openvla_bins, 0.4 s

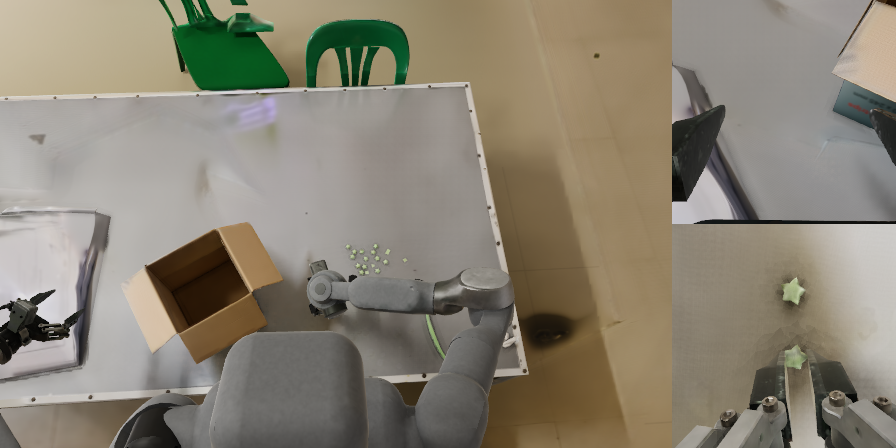R -30 249 1446, -4 32 95, 94 -30 14, 15. L -635 181 1195, 37 -42 83, 87 47 -15, 88. Camera 1453, 1 -39 -92

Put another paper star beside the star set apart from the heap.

126 132 128 129 126 125 39 128 128 128 128 128 128 255
